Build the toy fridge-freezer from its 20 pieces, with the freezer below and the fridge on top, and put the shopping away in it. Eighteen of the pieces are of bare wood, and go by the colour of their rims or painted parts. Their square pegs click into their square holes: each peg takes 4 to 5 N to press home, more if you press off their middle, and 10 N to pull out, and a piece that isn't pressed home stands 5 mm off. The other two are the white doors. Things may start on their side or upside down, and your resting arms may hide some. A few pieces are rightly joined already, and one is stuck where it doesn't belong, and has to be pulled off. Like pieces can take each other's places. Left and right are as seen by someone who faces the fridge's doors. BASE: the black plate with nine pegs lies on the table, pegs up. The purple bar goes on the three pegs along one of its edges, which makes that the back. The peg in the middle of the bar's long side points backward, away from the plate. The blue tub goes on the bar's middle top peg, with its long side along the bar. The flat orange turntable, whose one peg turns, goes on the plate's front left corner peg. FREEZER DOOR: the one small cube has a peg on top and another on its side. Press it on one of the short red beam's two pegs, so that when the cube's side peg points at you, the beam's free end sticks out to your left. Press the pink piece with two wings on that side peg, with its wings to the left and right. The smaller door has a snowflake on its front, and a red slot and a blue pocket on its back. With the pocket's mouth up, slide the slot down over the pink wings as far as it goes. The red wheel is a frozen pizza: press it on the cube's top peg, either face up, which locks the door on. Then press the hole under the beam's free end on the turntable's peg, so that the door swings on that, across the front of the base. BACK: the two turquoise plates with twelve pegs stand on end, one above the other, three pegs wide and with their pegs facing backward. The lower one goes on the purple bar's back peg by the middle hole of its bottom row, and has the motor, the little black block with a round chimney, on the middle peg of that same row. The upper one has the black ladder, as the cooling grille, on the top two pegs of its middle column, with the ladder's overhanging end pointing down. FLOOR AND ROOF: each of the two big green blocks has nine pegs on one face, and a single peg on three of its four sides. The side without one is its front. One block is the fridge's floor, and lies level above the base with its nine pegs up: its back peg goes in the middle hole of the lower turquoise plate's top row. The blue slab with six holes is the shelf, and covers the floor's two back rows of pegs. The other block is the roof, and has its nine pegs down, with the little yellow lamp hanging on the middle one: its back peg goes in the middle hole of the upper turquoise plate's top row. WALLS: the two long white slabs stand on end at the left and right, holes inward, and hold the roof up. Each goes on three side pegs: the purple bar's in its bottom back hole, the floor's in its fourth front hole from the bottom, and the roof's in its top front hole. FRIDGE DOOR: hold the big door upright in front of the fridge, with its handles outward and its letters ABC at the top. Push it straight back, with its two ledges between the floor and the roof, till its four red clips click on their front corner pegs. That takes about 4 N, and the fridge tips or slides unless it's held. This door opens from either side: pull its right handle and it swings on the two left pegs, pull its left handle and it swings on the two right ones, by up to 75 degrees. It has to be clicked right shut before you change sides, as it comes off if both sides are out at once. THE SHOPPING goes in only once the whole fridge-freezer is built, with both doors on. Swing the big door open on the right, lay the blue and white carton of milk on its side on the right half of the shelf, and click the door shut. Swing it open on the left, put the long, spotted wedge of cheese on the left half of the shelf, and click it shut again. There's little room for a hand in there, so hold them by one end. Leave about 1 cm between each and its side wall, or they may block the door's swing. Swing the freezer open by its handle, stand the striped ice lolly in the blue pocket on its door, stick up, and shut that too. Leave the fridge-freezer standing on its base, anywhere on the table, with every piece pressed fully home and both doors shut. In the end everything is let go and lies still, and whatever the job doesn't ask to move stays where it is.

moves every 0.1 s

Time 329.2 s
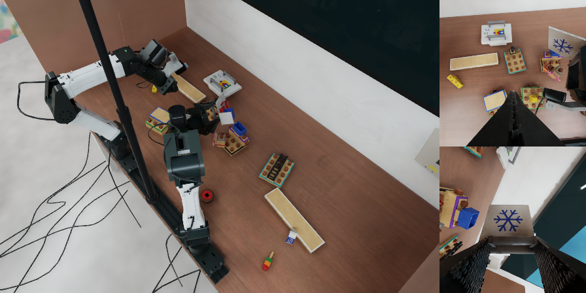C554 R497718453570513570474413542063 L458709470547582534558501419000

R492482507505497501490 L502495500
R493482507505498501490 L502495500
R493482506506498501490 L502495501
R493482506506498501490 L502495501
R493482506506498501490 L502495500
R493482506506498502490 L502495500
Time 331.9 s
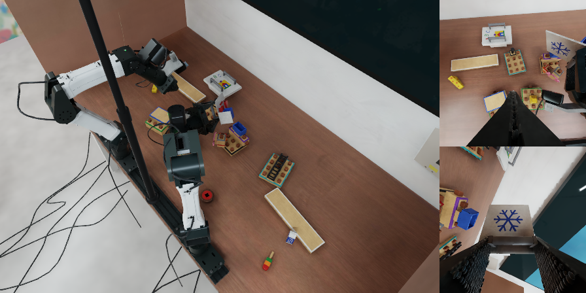C554 R496717454569513571473413542063 L458708470548581535558501419000

R490468510511497503490
R493472508509498503490
R493473507509498503490
R494476506508498502490
R495479505507499502490
R496482504506499502490
R497485504505499502490
R498487503504499501490
R498488503504499501490
R497488503504499501490
R496488503504499501490
R496488503504499501490
R496488503504499501490
R497488503504499501490
R497488503504499501490
R497489503503499501490
R497489503503499501490
R497488503504499501490
R497488503504499501490
R497489503503499501490
R498489503503499501490
R498488503504499501490
R497488503504499501490
R497489503504499501490
R497489503503499501490
R497489503503499501490
R497488503504499501490
R497488503504499501490
R498489503503499501490
R498489503504499501490
R497488503504499501490
R497489503503499501490
R497489503503499501490
R497488503504499501490
R497488503504499501490
R497488503504499501490
R498489503504499501490
R498489503504499501490
R497489503503499501490
R497489503503499501490
R497488503504499501490
R497488503504499501490
R497489503503499501490
R498489502503499501490
R497484504505499502490
R495479505506499502490
R495479505506498502490
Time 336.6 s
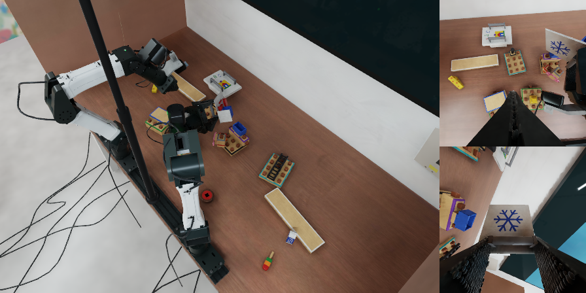C554 R496717454569512571473413541063 L458708470548581535558501419000

R496479505507499502490
R497479505507499502490
R497479505507499502490
R497482504506499502490
R498485503505499502490
R498488503504499501490
R498488503504499501490
R497488503504499501490
R497488503504499501490
R497488503504499501490
R498488503504499501490
R498488503504499501490
R498488502504499501490
R497488503504499501490
R498488503504499501490
R498488502504499501490
R498488502504499501490
R497488503504499501490
R498488502504499501490
R498488502504499501490
R498488502504499501490
R498489502504499501490
R498488502504499501490
R498490502503499501490
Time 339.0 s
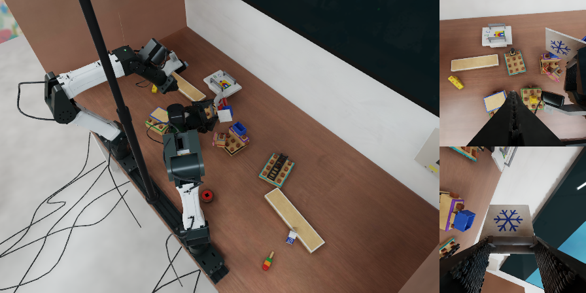C554 R495716454569512572473412540063 L458708470548581535558501419000

R498490502
R499490502
R499490502
R499490502
R498490502
R498490502
R499490501
R499490501
R499490501
R499490501
R499490501
R499490501
R500490501
R500492501
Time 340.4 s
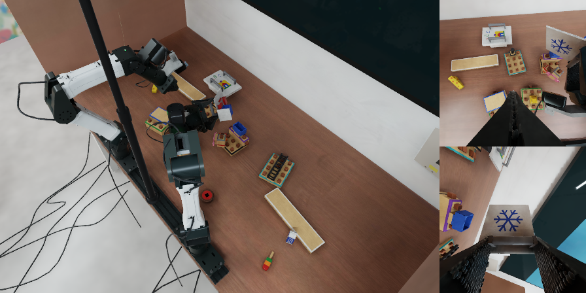C554 R495715454568511572473412539063 L458708470548581535558501419000

R500495501
R500498501
hold
hold
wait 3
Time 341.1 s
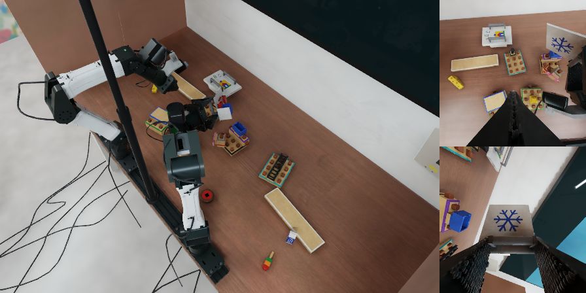C554 R495714455568510573474411538063 L458708470548581535558501419000

L514490500495494500514
L528480500490489499510
L537480500486483498514
L535487499484479498506
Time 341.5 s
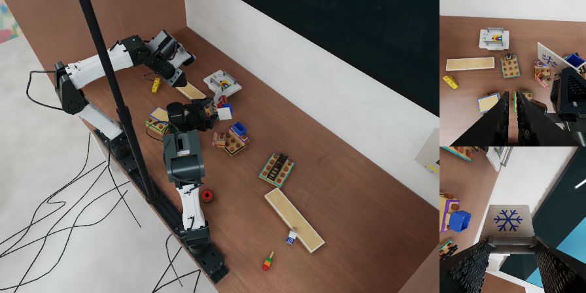C554 R495714455568510573474411537063 L467701470546583531565493424016

L533492499483477498511
L533493499483476498508
L534496499482476498512
L534498498482476498509
